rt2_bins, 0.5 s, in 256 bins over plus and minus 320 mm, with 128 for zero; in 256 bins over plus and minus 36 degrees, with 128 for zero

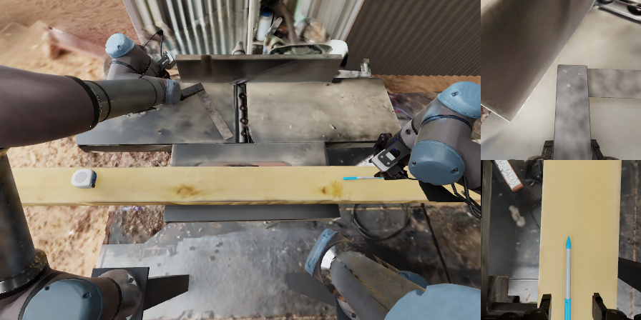R 340 -421 125, 0 0 -100, -100 -2 0, 44. L 731 236 16, 21 -36 -91, -87 -48 0, 38. Camera 69 6 752, 44 -2 -90, -2 -100 1

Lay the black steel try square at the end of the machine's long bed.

0 128 128 128 128 128 128 127 125 127 141 128 128 128 255
